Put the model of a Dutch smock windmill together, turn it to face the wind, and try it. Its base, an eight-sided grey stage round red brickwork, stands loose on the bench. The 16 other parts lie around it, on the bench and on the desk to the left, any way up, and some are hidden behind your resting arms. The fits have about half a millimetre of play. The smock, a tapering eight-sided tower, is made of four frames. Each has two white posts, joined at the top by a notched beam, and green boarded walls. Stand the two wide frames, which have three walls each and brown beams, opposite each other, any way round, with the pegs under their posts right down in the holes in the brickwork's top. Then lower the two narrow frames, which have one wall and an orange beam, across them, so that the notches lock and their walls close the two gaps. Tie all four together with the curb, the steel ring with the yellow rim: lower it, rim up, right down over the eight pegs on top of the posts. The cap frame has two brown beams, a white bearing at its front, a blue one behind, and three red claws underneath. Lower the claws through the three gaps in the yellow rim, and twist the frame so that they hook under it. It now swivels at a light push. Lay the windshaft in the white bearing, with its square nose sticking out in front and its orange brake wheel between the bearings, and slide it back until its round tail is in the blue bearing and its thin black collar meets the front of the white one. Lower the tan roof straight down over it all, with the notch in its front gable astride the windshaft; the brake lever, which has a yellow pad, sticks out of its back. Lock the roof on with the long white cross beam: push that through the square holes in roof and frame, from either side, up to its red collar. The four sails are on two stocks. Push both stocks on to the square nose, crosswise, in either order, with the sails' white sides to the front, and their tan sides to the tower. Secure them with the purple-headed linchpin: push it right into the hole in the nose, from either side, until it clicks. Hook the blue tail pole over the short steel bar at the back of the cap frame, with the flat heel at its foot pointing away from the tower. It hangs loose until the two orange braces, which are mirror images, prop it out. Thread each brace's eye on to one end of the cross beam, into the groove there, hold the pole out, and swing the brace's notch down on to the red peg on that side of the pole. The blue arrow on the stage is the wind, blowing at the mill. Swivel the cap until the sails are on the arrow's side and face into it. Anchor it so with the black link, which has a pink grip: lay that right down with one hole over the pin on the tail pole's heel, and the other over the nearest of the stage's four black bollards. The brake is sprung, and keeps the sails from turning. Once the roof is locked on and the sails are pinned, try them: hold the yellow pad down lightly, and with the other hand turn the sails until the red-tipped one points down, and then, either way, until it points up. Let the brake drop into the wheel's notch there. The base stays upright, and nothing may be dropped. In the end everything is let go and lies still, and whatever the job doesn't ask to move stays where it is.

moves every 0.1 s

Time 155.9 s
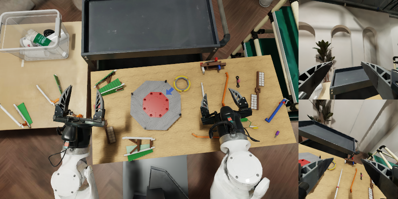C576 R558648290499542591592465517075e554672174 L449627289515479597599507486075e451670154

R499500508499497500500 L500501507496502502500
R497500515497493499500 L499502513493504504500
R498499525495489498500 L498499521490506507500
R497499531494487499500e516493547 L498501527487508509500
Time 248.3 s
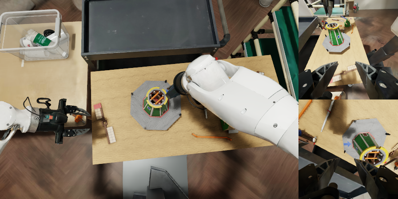C576 R524664305486595528420506440039e572561231 L442664267571571500501500400045e390591192

R529510517504508498500
R528513517504509498500
R528514516504508498500
R527516516503508498500
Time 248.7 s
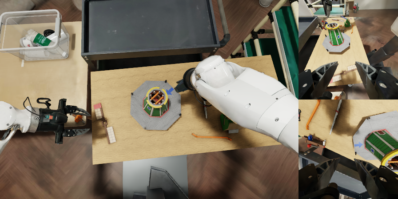C576 R535669312492593535414512450039e574564233 L442664267571571500501500400045e390591192

R527517516503508498500
R526518516504507498500
R526519515504508498500
R525521514503508498500
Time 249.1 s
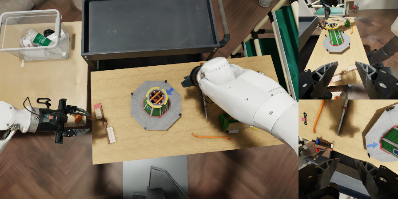C576 R545676319499591541410517460039e575570236 L442664267571571500501500400045e390591192

R524521514503507498500
R524522514503507498500e506522507
R523523513503507498500e506524507
R521524513503506499500
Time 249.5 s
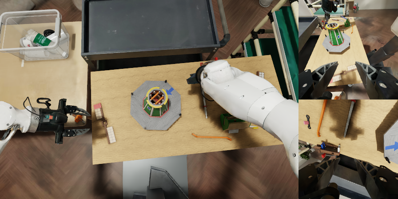C576 R554685325506589545407521470039e576579239 L442664267571571500501500400045e390591192

R519524513503506499500
R519522512503506498500
R515519509502504498500
R513516507501503499500
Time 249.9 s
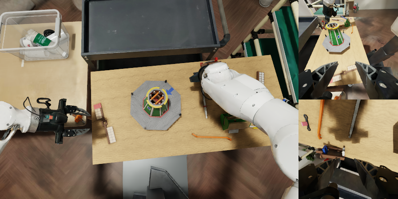C576 R561694330511587548406524478039e575586241 L442664267571571500501500400045e390591192

R508509504
R506507504501502500500
R506507505
R506509503501502499500
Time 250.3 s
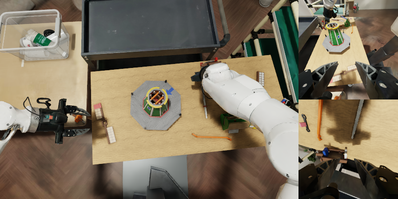C576 R563697332513586549405525481039e574590242 L442664267571571500501500400045e390591192

R505506503
R504506502
R504505502501501500500
R504505502
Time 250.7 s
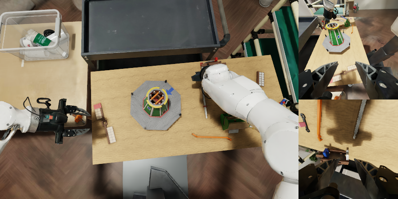C576 R565699333514586550405525482039e574592243 L442664267571571500501500400045e390591192

R504505502500501500500
R504504502
R502503500
hold
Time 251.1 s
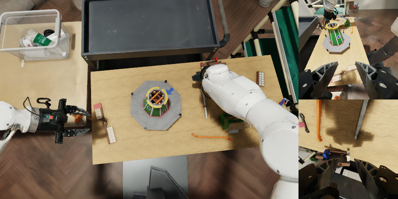C576 R566700334514586550405525483039e573595243 L442664267571571500501500400045e390591192

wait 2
R501512505500500500492
R501523511499500501492
R503526512499500500495
R505522514
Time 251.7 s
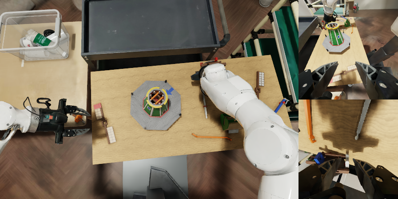C576 R567709338514586549405525483032e569604244 L442664267571571500501500400045e390591192

R503514509
R502508505
R501502504
R500502501
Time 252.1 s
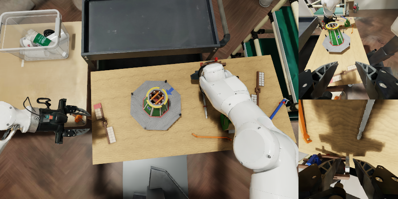C576 R567712340514586549405525483032e567610244 L442664267571571500501500400045e390591192

R500501501500500501468
R499500500500500501468
R500500500500500500482
R500499500500500500491
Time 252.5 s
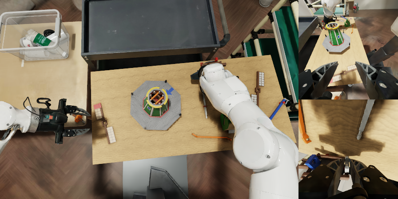C576 R567712340514586549405525483010e567610244 L442664267571571500501500400045e390591192

R500499501500500500491
R500499501500500500491
R500488501
R500477500
R501469502
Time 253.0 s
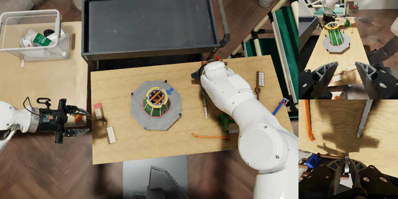C576 R567707340514586549405525483010e568605244 L442664267571571500501500400045e390591192

R501470502
R500483501
R500494501
hold
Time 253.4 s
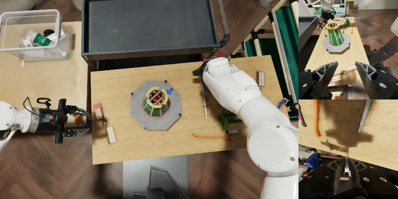C576 R567701340514586549405525483010e570600244 L442664267571571500501500400045e390591192

hold
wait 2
R498492499499503503491
R495485497498505505491
R490474496498508508491
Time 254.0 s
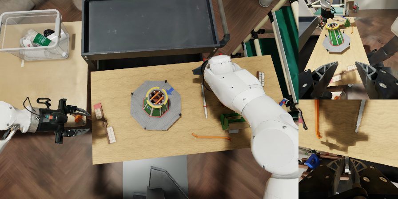C576 R566697338512588546403519488010e571597244 L442664267571571500501500400045e390591192

R486469494496510510491
R485466494496510511491
R485466494496510511491
R486467493495510511491
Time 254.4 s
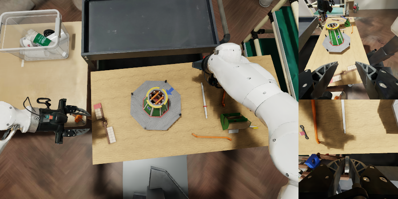C576 R560685335504593537400504503010e575588242 L442664267571571500501500400045e390591192

R484467494496511511491
R485467493496511511491
R484468492495511512491e511490493
R484468493495512513491e511492494
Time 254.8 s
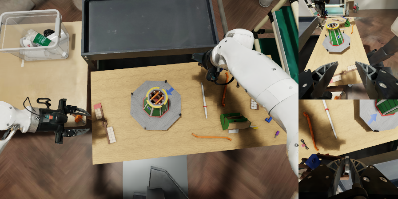C576 R554672331494595529403488520010e578583240 L442664267571571500501500400045e390591192

R482469493496512513491
R483469493496512513491
R482470491495513513491
R483473491494513513491
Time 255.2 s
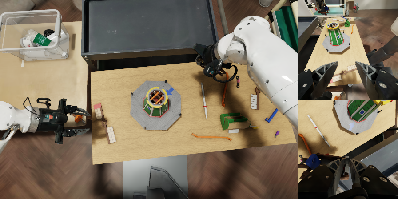C576 R547660326481596523413473540010e581579237 L442664267571571500501500400045e390591192

R482475492495512513491
R484479493495513513491
R483480491495513514491e513501494
R482482490495513514491e514502493
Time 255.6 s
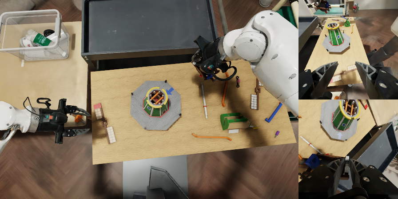C576 R540651323467592520429462560010e585578235 L442664267571571500501500400045e390591192

R481484490494512514491
R480486490494512513491
R482486491495513513491
R482489490495512513491
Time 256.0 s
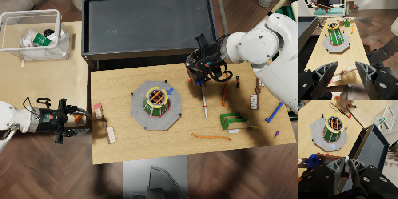C576 R533646318454587519451457575010e590578232 L442664267571571500501500400045e390591192

R481490490495512514491
R481493490494512514491
R482494490494513513491
R482497490494513513491
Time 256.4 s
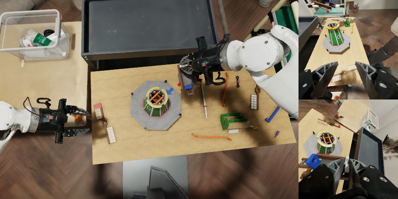C576 R526643314442578522476457587010e596579229 L442664267571571500501500400045e390591192

R481499489495512514491e517514491
R481502489495512514491e517517491
R481504488494512514491
R481506489494512513491
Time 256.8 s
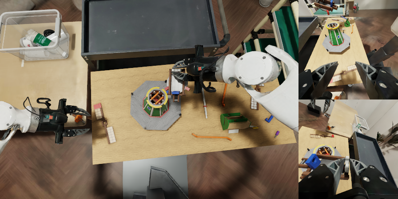C576 R519645310432568528501463593010e603585225 L442664267571571500501500400045e390591192

R482508489494512513491
R481511488494512513491
R482512488494513514491
R482513488494512514491
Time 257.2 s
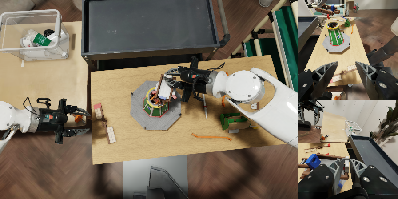C576 R512649306426557536526474593010e607591223 L442664267571571500501500400045e390591192

R484512489494510512491
R488508492496507507491
R494507497499503504491e502512499
R497508499500501502491e501512500
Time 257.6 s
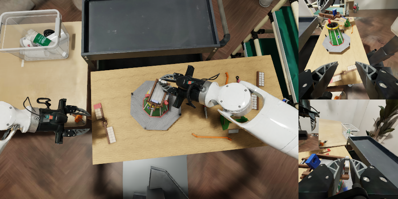C576 R508654303424552540536482592010e608595222 L442664267571571500501500400045e390591192

R499510499499502502491
R498506500
R498505500
R498504500
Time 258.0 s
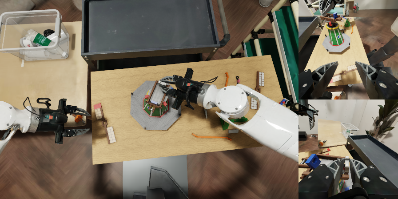C576 R508657303424551541538483591010e608598222 L442664267571571500501500400045e390591192

R498505500500501501491
R499506500
R498506499
R498503499
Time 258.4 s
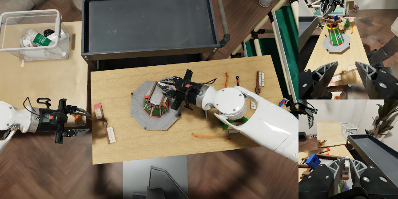C576 R508659303424551541539484591010e608599222 L442664267571571500501500400045e390591192

hold
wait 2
R499501500
R499502500502501500491
R499504500
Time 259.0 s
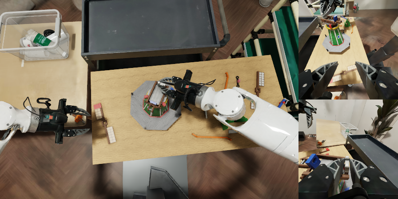C576 R507659303425550543540482590010e608599222 L442664267571571500501500400045e390591192

R499505498
R500505499
R500504500
R500503500
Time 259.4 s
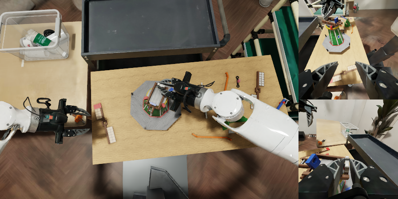C576 R507661303425550543540482590010e608600222 L442664267571571500501500400045e390591192

R500503501
R500504500
R500505500
R500505500
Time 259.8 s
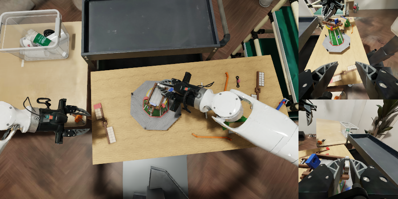C576 R507663303425550543540482590010e608600223 L442664267571571500501500400045e390591192

R500504500
R500502500
hold
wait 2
R501500500500503500491
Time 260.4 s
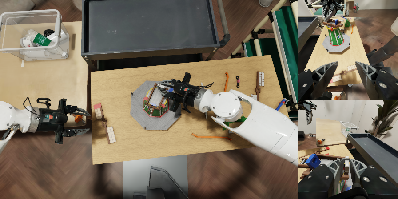C576 R507663303425550544540482590010e608601223 L442664267571571500501500400045e390591192

R503500500500507500491
R504500498499512500491
R505500496499515500491
R504499495500515500491
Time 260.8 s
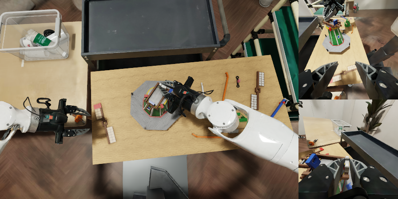C576 R510663302435550557556482581010e609601221 L442664267571571500501500400045e390591192

R504500495500515500491
R504500495500515500491
R504500495500516500491
R503500495500516500491e497512503
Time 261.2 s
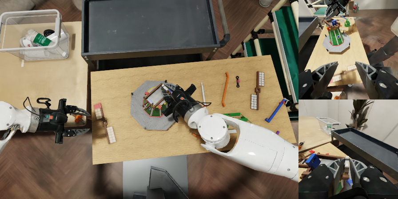C576 R512663301450550571574482565010e609604221 L442664267571571500501500400045e390591192

R502500494500515500491e495514504
R503500494500515500491
R502500495499515500491
R502500495499515500491
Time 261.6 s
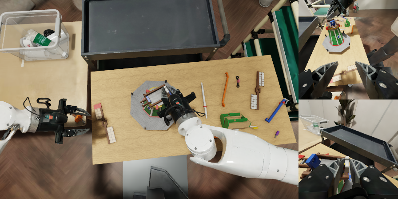C576 R514663299468550581587482545010e605608225 L442664267571571500501500400045e390591192

R502500494500515500491
R502500494500515500491
R501500494500515500491
R501500494500515500491e479517513
